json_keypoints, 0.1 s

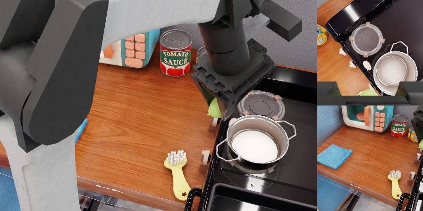R 306 -150 136, 27 -21 -94, -59 -80 1, 31. Camera -166 -204 659, 64 21 -74, 31 -95 0
{"arm": {"points": [274.1, -124.6, 249.2, 321.1, -129.7, 136.1, 291.2, -170.3, 136.7]}}

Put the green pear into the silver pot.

{"arm": {"points": [272.4, -166.3, 251.7, 319.3, -169.7, 138.8, 292.2, -208.4, 138.6]}}
